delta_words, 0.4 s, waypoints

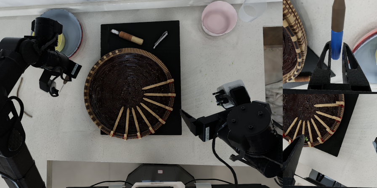R 105 480 -9, -40 80 44, 91 31 27, 100. L -303 632 129, -2 100 5, -88 -4 47, 14. Camera 706, -10 99 5, 100 10 0

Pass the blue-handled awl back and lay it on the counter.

R right 0 tipaway 0 open 1 L left 8 down 20 away 2 tipnear 1 ccw 3 tipright 1 close 14
